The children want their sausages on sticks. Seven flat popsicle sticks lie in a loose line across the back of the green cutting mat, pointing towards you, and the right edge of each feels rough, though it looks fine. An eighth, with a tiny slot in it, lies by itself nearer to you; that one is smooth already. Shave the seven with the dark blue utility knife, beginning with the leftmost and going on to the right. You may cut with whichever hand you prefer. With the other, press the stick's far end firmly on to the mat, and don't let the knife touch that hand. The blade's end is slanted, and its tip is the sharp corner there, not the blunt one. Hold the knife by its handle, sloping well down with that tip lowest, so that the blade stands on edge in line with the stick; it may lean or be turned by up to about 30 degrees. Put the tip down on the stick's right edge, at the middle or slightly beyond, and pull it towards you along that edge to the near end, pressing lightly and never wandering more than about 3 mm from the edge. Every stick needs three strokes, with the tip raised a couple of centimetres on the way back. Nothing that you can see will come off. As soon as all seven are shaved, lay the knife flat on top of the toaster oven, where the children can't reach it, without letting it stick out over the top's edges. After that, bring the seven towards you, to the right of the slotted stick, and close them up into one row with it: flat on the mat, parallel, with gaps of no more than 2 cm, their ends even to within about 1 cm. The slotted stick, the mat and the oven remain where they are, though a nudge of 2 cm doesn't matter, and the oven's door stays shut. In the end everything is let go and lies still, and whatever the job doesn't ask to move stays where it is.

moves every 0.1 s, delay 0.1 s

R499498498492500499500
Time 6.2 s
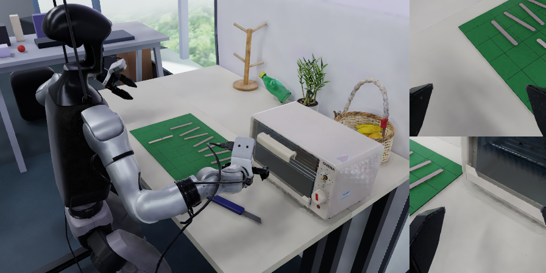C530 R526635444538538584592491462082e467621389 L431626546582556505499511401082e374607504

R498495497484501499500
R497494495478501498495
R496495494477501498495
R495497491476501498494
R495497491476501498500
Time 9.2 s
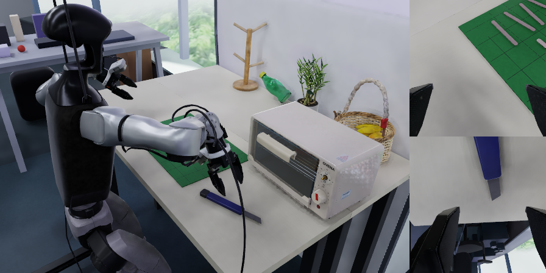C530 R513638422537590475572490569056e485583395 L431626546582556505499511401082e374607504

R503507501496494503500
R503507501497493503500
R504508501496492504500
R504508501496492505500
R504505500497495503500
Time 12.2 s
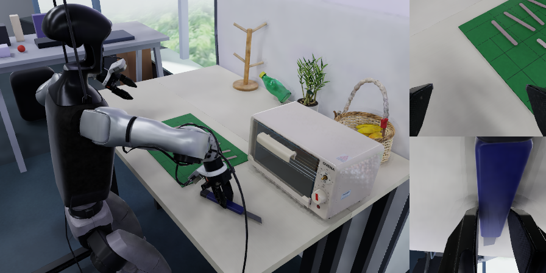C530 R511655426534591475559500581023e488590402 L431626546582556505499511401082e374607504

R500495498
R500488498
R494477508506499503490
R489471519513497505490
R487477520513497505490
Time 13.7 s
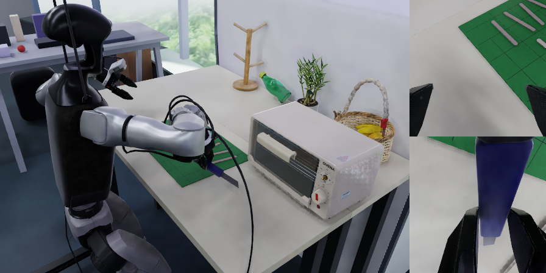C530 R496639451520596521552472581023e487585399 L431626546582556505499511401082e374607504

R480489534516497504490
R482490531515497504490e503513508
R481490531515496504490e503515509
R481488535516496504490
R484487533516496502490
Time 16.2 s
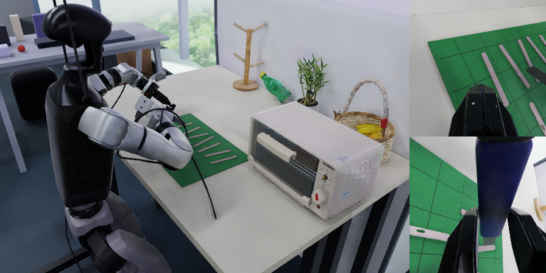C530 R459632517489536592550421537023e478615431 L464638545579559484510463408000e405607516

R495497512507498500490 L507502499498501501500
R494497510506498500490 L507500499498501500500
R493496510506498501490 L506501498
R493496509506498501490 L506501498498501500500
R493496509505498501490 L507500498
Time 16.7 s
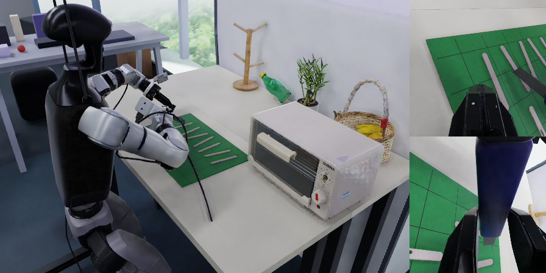C530 R459633521488530595549419532023e475616434 L466640545579559483511459410000e408607516

R494496507504498501490 L506500498
R494495505503498501490 L505500498
R495493503503498500490 L505498498
R494493502503498500490 L505497498
R494492502503498500490 L505497498
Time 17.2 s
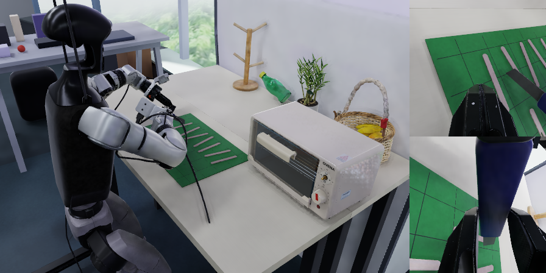C530 R459634523488528595550419530023e474616435 L466641545579559482512457410000e410606516

R494493502503498500490 L505497498
R495494501 L503498498
R497495501 L501499499
R498496501
R500498501
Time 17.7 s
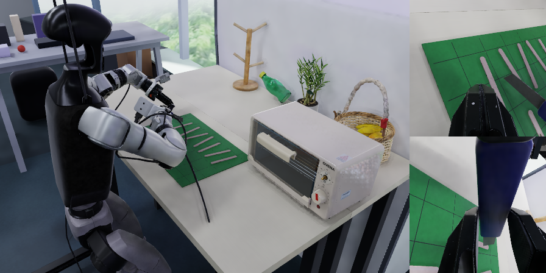C530 R457633524486526596549418529023e474616436 L467640545579559482510458410000e410606516

hold
hold
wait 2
R499500498499499500490 L509504496500496506500
R497500497499497500490 L519508492500492512500
R495500494499496501490 L525511489501489515500
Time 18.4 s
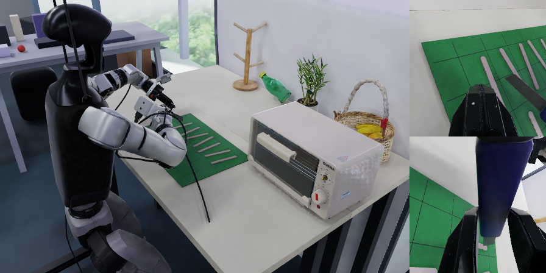C530 R457632524485525596549418529023e474616436 L469641544577562483514459410000e411606516

R494501493499496501490 L523513489501488516500
R495502494498497501490 L513509493501492512500
R495503494498497501490 L511507495501493510500
R495504494498497501490 L511508497502493510500
R495503494498497501490 L513510494501493510500
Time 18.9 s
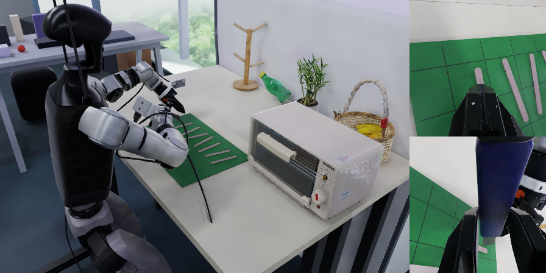C530 R455631522481525595547417531023e475616434 L478644539566575493532464412000e419607514

R495504495498498501490 L506507499501494508500
R497504496 L504508499501495507500
R498504496498499501490 L504507500501496506500
R498505496498498502490 L504508499501496505500
R498505496498498502490 L503508499501496505500
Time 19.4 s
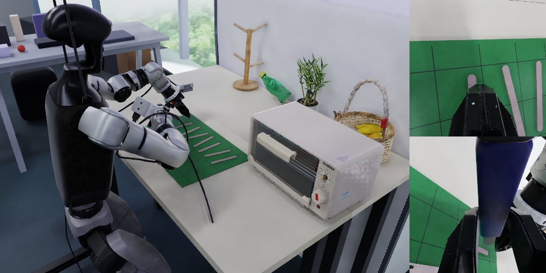C530 R454631521479525594546417532023e476616434 L482647538558581497541468414000e426606511

R497505497498498501490 L504507499501496505500
R499505497 L505506500501496505500
R500505497 L504505500501497504500
R500504497 L502503500
R500504498
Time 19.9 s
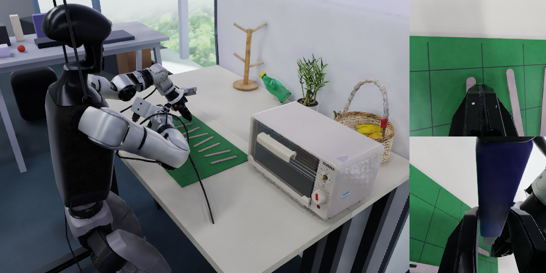C530 R453631520477526594545417534023e476615433 L483651537552585500547471417000e430604510

R499504498 L502499500
R500503499
R500502499
hold
hold
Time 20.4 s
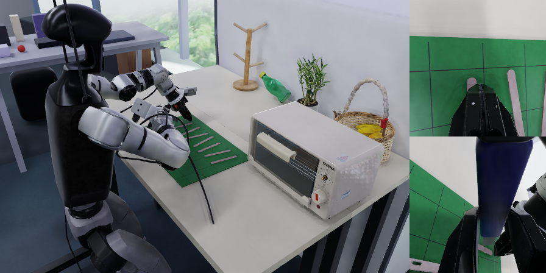C530 R453632520477527594546418535023e476616433 L483651537552586501548472417000e431604509

hold
L501500501
L501500502
L501502501
L500503500
L500504500
L499505500
R504501503 L499506500
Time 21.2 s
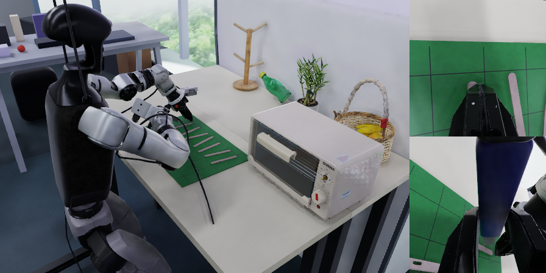C530 R453632520477527594546418535023e476616433 L484651537552585502548472417000e431604509

R508501505 L499505500
R511503507 L497506499
R511501508 L498504499500501501500
R507500507 L498503498
R505501505 L497504498
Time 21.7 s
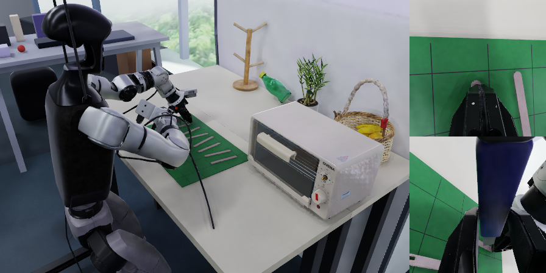C530 R457634521477528593546419536023e476615434 L483653538552586502548473417000e431604509

R503503504 L497505498499500502500
R504504504 L496506498499499503500
R502502503 L495506498498499503500
L494508497498500503500
L492511496498500504500
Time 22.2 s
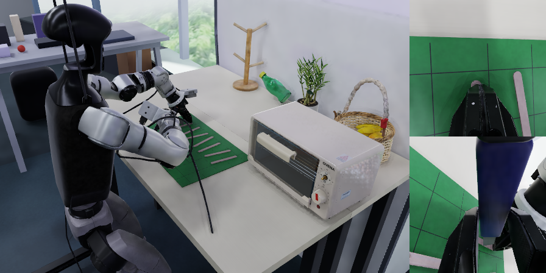C530 R458636522477528593546419535023e475615435 L483653537552586502548473417000e431604509

L492511497498499504500
L492511497498499504500
L492511496498499504500
L492511496498500504500
L492511496498500504500
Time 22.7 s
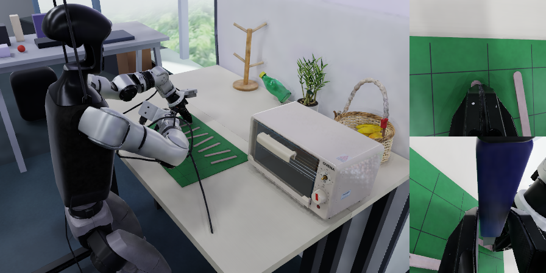C530 R458636523477527593546419535023e475615435 L483653537552586502548473417000e431604509

L492511496498499504500
L493510497498499504500
L493510497498499504500
L493510497498499504500
L493510497499500503500
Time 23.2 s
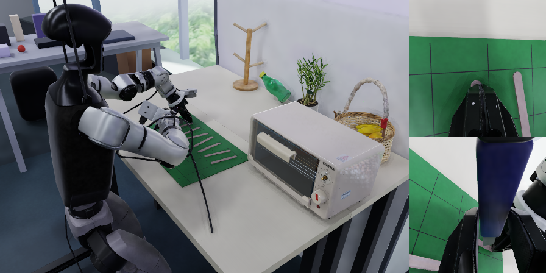C530 R458636523477527593546418535023e475615435 L483653537552586501548472417000e431604509

L493510497499500503500
L493510497499500503500
L493510497498499504500
L493510497498499504500
R500503500 L493510496498499504500
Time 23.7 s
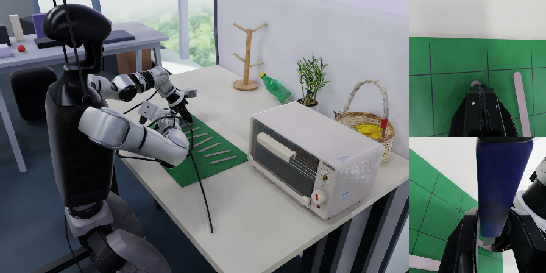C530 R458636523477527593546418535023e475615435 L484653537552585502548473416000e431604509

R500506501 L493510497499500504500
R501508500 L493510497499500504500
R501509498 L493510497498500504500
R498507496 L493510497498499503500
R494505495 L493510496498499504500
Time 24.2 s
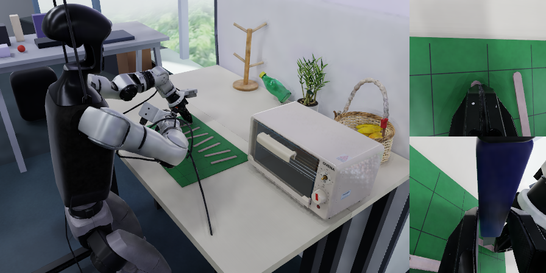C530 R458637523477526594546418534023e475616435 L484653537552586501548472417000e432604509

R488505492 L493509497499499503500
R484505490 L492510497498499504500
R480504487 L493510496498499503500
R478504486 L492510497498499504500
R478504485 L492510497498499504500
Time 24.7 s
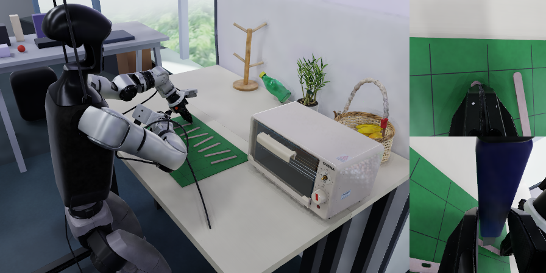C530 R453637520477526594547418534023e474618433 L484653537552586502548473416000e431604509

R478504486 L492510497498499504500
R483500490 L493510497498499503500
R487496494 L493510496498499503500
R495488499 L493510497498499503500
R501481502 L492510497498499504500
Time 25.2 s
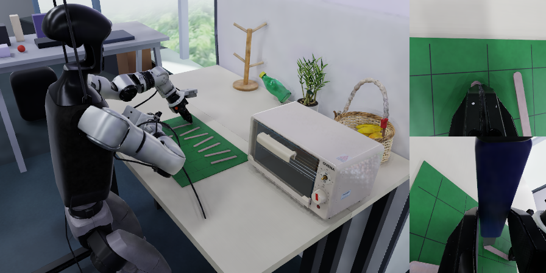C530 R446637516477527593546418535023e474619432 L484653537552586502548473416000e431604509

R514481508 L492510497498499504500
R522488510 L492510497498499504500
R522495509 L493510497498499503500
R519502508 L493510496498499504500
R516505507 L493510496498499504500
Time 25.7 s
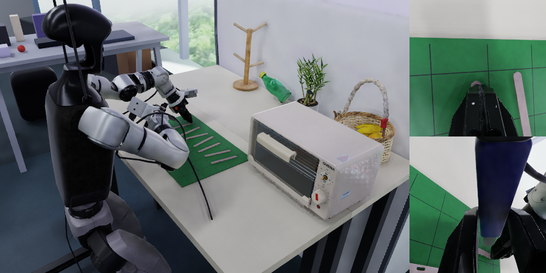C530 R451631520477527594545418535023e476616433 L484653537552586502548473416000e431604509

R515507507499500501490 L492510497498499504500
R511505506 L493510496498499503500
R509503505 L493510496498499503500
R507503502 L493510497498499504500
R505504502 L492510497498499504500
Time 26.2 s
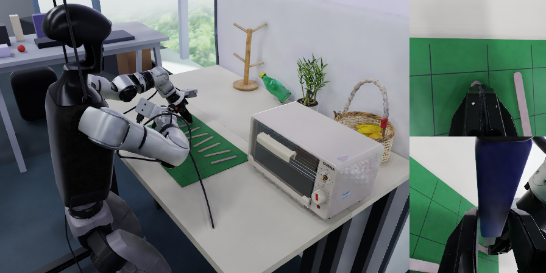C530 R457633522477527593545418535023e476615435 L484653537552586502548473416000e431604509

R503505501 L492510497498499504500
R504507502 L493509496498500503500
R503507501 L492510497498499503500
R502506500 L493510496497499503500
R501503499 L493510497497499503500
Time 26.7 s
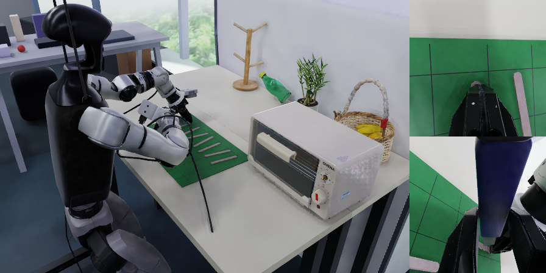C530 R458635523477527593545418535023e475615435 L484653537552586502547473416000e431604509

R500502499 L492510497498499504500
R500502499 L493510496498499504500
R500502499 L493510496498499504500
R500502499 L492510497498499504500
R500502499 L493510497498499503500
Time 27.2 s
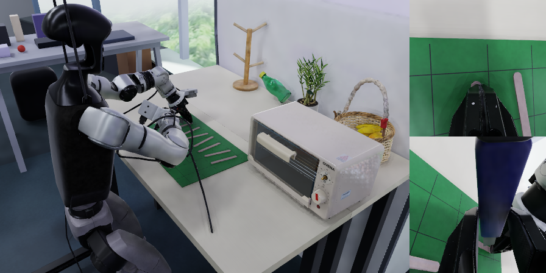C530 R458635523476527593545418535023e475615435 L484653538552586502548473416000e431604509

L493510497498499503500
L493510496498499503500
L492510496498499504500
L492510497498499504500
L492510497498499504500
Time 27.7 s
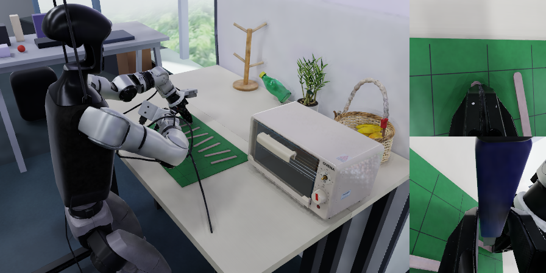C530 R458636523476527593546418535023e475615435 L484653538552586502548473416000e431604509

L492510497498499504500
L492510496497499503500
L493510497497499503500
R500503501 L492510497498499504500
R500506501 L492510497498499504500
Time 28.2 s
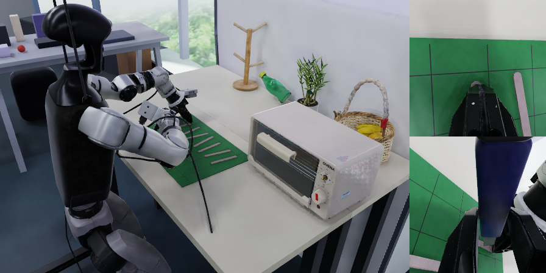C530 R458636523476527593546418535023e475615435 L484653538552586502548473416000e431604509

R501508500 L493510496498500503500
R500507499 L493510496498499503500
R496505498 L493510497498499503500
R493503497 L492510497498499504500
R487503494 L492510497498499504500
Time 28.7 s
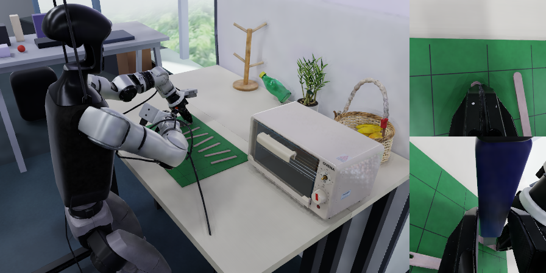C530 R458638523477526594547419534023e474616435 L484653538552585502547473416000e431604509

R482503491 L492510496498499504500
R478503488 L493510496498499504500
R476502487 L492510497498499504500
R476502487 L492510497497499504500
R477502487 L492510496497499503500
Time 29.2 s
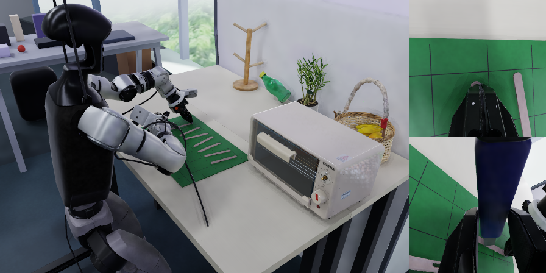C530 R451638519477526594547419534023e474619432 L484653538552586502548473416000e431604509

R481498491 L492510496497499503500
R485494495 L493509496498500503500
R494486500 L492510497498499504500
R500479503 L492510497498499504500
R513479509 L492510496497499504500
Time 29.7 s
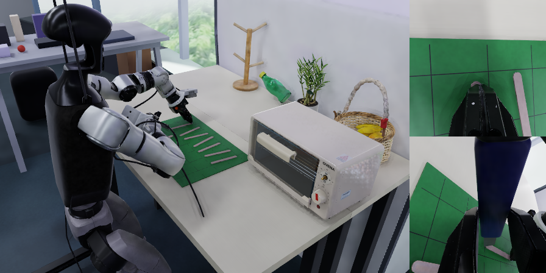C530 R445636516477528593546419536023e473620431 L484653538552585502547473416000e431604509

R522486512 L492510496497499504500
R521493511 L492510496498499504500
R518499510 L493510496498499503500
R515502509500499502490 L493510496498499503500
R514504508 L492510497497499504500
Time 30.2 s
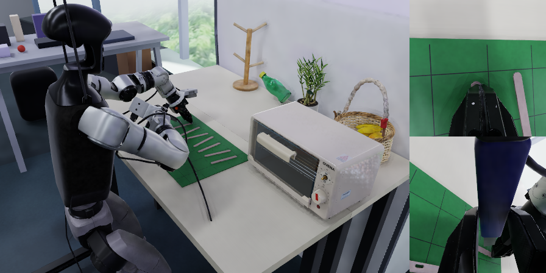C530 R452631520477527593545418535023e475616433 L484653538552585502547473416000e431604509

R510502507 L492510497498499504500
R508501506 L492510497498499504500
R505500505 L493509496498500503500
R503501503 L492510496498499504500
R502502503 L493510496498499504500
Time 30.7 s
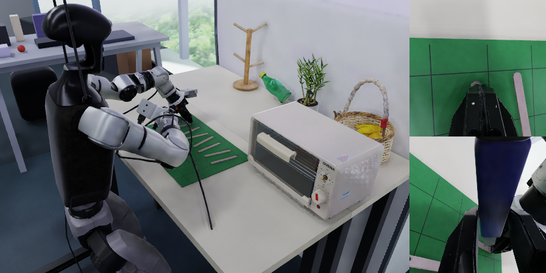C530 R457634522476528593546419536023e475615434 L484653538552585502548473416000e431604509

R503504503 L492510497497499504500
R502504503 L492510496497499504500
R500502502 L492510496498499503500
R499501501 L493509497498500503500
L493510497498499504500
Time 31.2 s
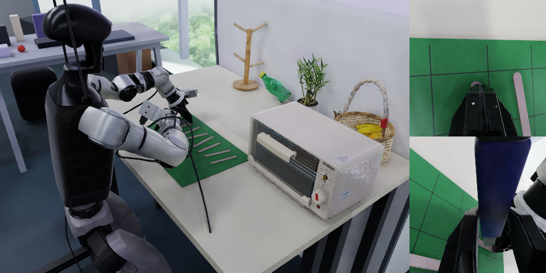C530 R458636523476527593546419536023e475615435 L484653538552585502547473416000e431604509

L492510497497499504500
L492510496498499504500
L492510497498500504500
L493510496498500504500
L492510497498499504500
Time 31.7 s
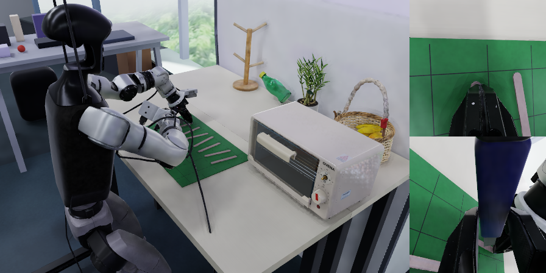C530 R458636523476527593546419536023e475616435 L484653538552586502548473417000e431604509

L492510497499499503500
L492510496498499503500
L492510497498499504500
L492510497498499504500
L492510497498499504500
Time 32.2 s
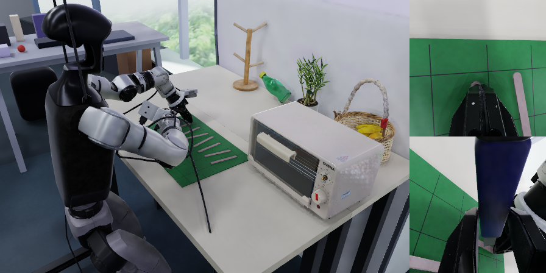C530 R458636523476527593546419536023e475616435 L484653538552585502547473416000e431604509

L492510497498499504500
L492510497498499504500
L492510496498499504500
R500502501 L492510496498499504500
R500504501 L492510496498499504500
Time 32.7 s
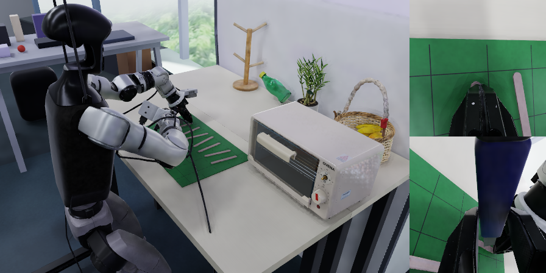C530 R458636523476527593546419536023e475616435 L484653538552585502547473416000e431604509

R501506500 L492510497497499504500
R501507499 L492510497497499504500
R497506497 L492510496497499503500
R494505495 L492510497498499503500
R488504492 L492510496498499503500
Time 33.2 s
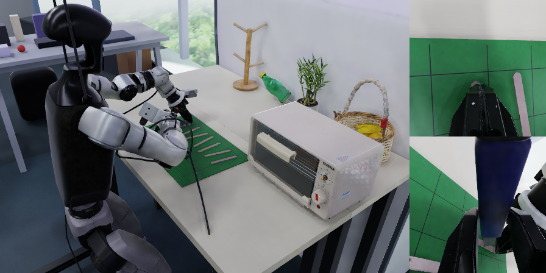C530 R458637523476526593547419535023e474616435 L484653537552585502547473416000e431604509

R485504490 L492510497498499504500
R481504488 L492510497498499504500
R478504487 L491511497498499504500
R477504486 L492510496497499504500
R478504486 L492510497498499504500
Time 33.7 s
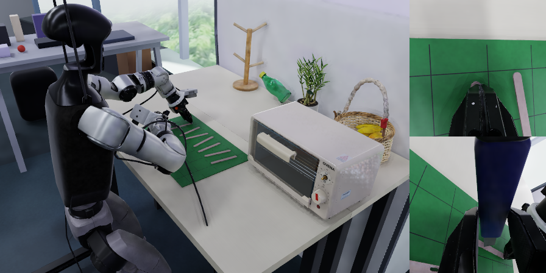C530 R450637519476526594547419535023e474619433 L484653537552585502547473416000e431604509

R483499490 L492510497497499504500
R487495494 L493509497498499504500
R496487499 L497504498499499501500
R501481502 L502497500500500499500
R507481501 L506490501
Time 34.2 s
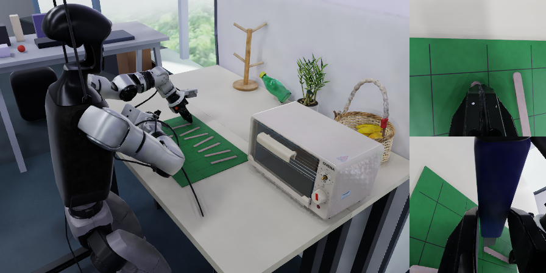C530 R445635517475527593546419536023e473620432 L484653537552586502548473416000e432603509

R510487497499499502490 L508484503
R514494493499498503490 L509483501497494499500
R515496492499497503490 L505490498494488499500
R518498491499497502490 L505493492491484499500
R519498491499497502490 L510490488490483496500
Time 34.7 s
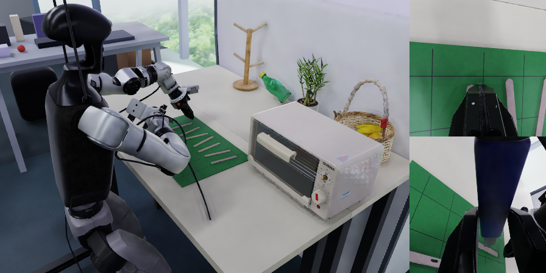C530 R450631515473527592546419537023e477617429 L485649538549587504556471422000e435599508

R520498490499498502490 L511491487490483496500
R519498491499498502490 L511491488491485495500
R514498493 L509492492494489496500
R512499495 L507494496495489496500
R510499495500499502490 L507495496495490497500
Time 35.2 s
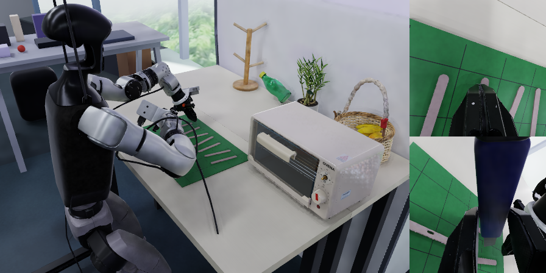C530 R457630511470528591546421540023e480615425 L488649532549587504571463440000e435604506

R511500496 L507496495495491497500
R510499496499499502490 L506497497496492497500
R509500496 L507497498496490496500
R510500496499499502490 L506500497495488497500
R510500496 L506500498494488497500
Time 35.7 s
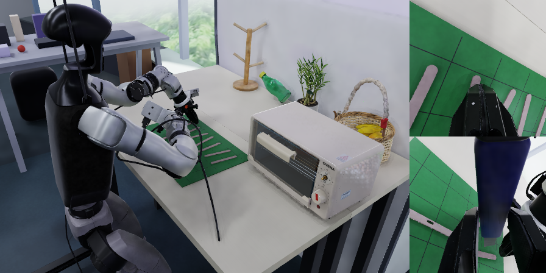C530 R461631510467528590546421541023e481614423 L490650530549587505578459453000e437607503

R507500497 L504497501496492497500
R505499499 L503495503499496497500
R503499500 L505494501500499497500
R503499500 L505494501
R502498500 L503495501
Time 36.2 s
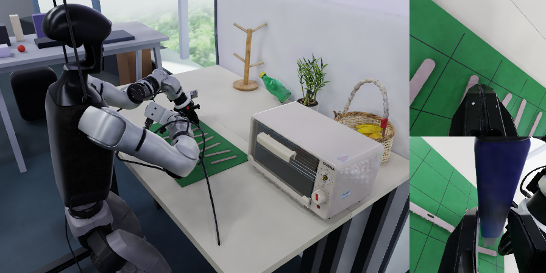C530 R462631509467528590546422542023e481614422 L490650529550587505581456462000e438609501

R502498500 L503495501
R502499500 L503495501
L502498500
hold
hold
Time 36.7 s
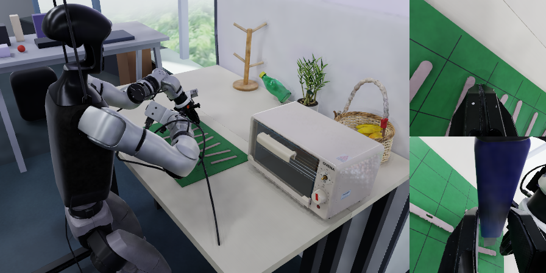C530 R463631509467528590547422542023e482614422 L491650530551586505581454462000e438609501

hold
hold
L500503501
L500506501
R504500503 L500508501
R509501506 L498509501
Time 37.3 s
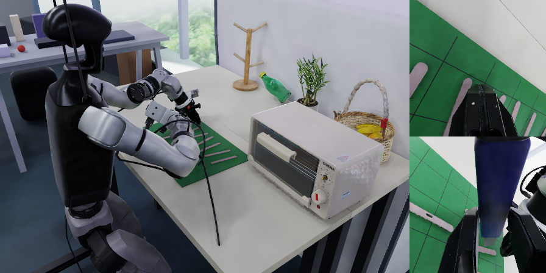C530 R463631509467528590547422542023e482613422 L492650529552585505580453462000e438608501

R511503508 L496509501
R509504508 L495509501
R505504506 L496507502
R504505504 L496506501501500503500
R502506503 L495508499500500503500
